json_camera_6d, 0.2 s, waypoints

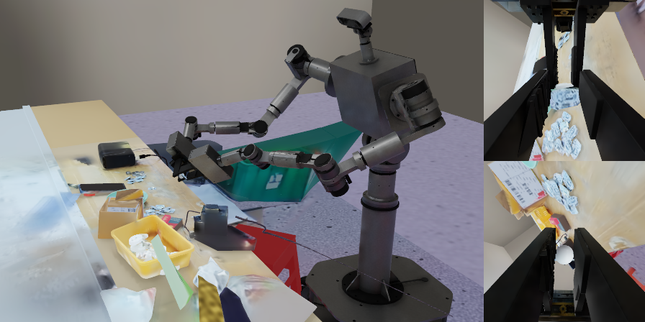R -227 52 2017, -8 71 -70, 59 60 54, 18. L -198 42 1996, -77 25 59, 60 59 53, 28. Camera 831, 0 -94 -34
{"right": {"position": [-0.227, 0.052, 2.017], "rotation": [-0.805, 0.366, 0.467, 0.587, 0.602, 0.541], "gripper": 0.018}, "left": {"position": [-0.198, 0.042, 1.996], "rotation": [0.216, -0.764, 0.607, 0.601, 0.594, 0.534], "gripper": 0.028}}

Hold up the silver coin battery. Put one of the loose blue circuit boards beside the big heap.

{"right": {"position": [-0.227, 0.052, 2.017], "rotation": [-0.805, 0.365, 0.467, 0.587, 0.602, 0.541], "gripper": 0.004}, "left": {"position": [-0.198, 0.043, 1.996], "rotation": [0.209, -0.768, 0.605, 0.602, 0.589, 0.540], "gripper": 0.017}}
